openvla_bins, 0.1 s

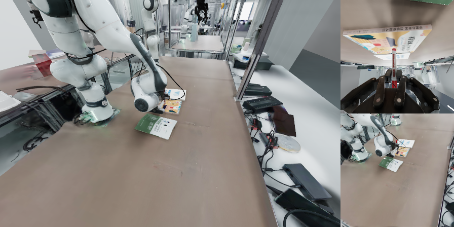R -47 -142 891, 24 -29 93, -96 -19 19, 15. Camera 580, 0 -77 -64

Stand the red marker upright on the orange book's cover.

128 128 128 128 128 128 0
